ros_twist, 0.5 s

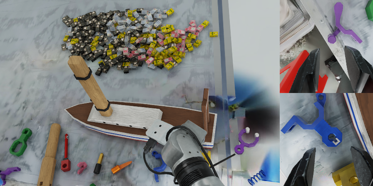R 260 -112 32, 13 23 -97, 87 -49 0, 45. L 161 382 59, 18 26 -95, 82 -58 0, 30. Camera 0 -198 717, 53 25 -81, 14 -97 -21

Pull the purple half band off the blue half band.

right_twist: {linear: {x: 0.003, y: 0.004, z: -0.020}, angular: {x: 0.00, y: 0.00, z: -0.02}}
right_gripper: {position: 0.045}
left_twist: {linear: {x: 0.000, y: 0.000, z: 0.000}, angular: {x: 0.00, y: 0.00, z: 0.00}}
left_gripper: {position: 0.031}
